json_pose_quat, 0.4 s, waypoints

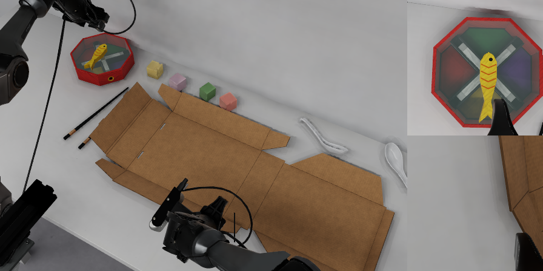R 199 -103 86, 52 3 -85, 84 -21 51, 25. L 526 405 190, 45 5 -89, 10 -99 0, 47. Camera -201 -297 984, 54 28 -79, 46 -89 0
{"right": {"position": [0.199, -0.103, 0.086], "rotation": [0.161, 0.745, 0.609, 0.219], "gripper": 0.025}, "left": {"position": [0.526, 0.405, 0.190], "rotation": [0.013, -0.972, -0.050, -0.231], "gripper": 0.047}}

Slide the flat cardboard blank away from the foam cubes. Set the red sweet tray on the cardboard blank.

{"right": {"position": [0.194, -0.066, 0.069], "rotation": [0.213, 0.687, 0.662, 0.208], "gripper": 0.024}, "left": {"position": [0.547, 0.431, 0.134], "rotation": [0.013, -0.980, -0.048, -0.191], "gripper": 0.046}}
